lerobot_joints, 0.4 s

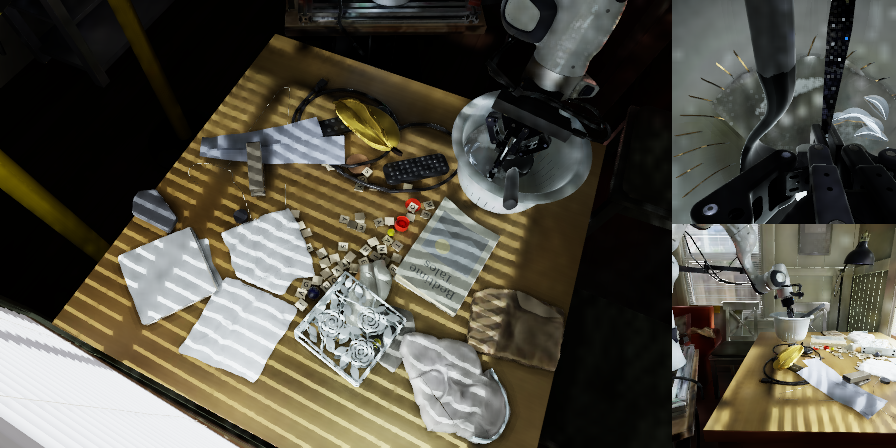R joints 35 31 -18 -113 -10 151 -117, 630 178 108, 23 -16 -96, -55 -83 1, 7. Camera 1143 -170 834, -45 1 -89, 1 100 0
{"j1.pos": 35.5, "j2.pos": 30.5, "j3.pos": -17.8, "j4.pos": -113.2, "j5.pos": -10.3, "j6.pos": 151.0, "j7.pos": -116.7, "grip.pos": 8}

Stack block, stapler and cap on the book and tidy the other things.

{"j1.pos": 35.2, "j2.pos": 31.0, "j3.pos": -16.7, "j4.pos": -115.8, "j5.pos": -10.2, "j6.pos": 155.2, "j7.pos": -117.6, "grip.pos": 0}
